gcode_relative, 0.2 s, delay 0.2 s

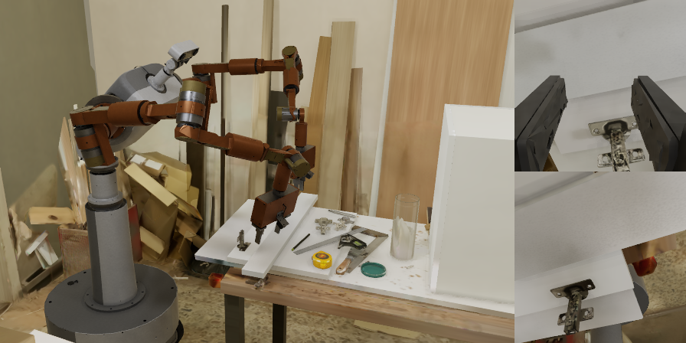R 761 -279 119, -23 9 -97, -40 -92 1, 84. L 766 112 120, -1 0 -100, -28 -96 0, 29. Base. Camera 1180 -1735 877, -28 90 -34, 95 30 0

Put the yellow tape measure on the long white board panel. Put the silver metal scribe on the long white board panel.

T2 G91 G1 X0.0 Y0.0 Z0.0 A0.0 B0.0 C0.0 S28.2
M100 (base) 9.9 1.3 0.0
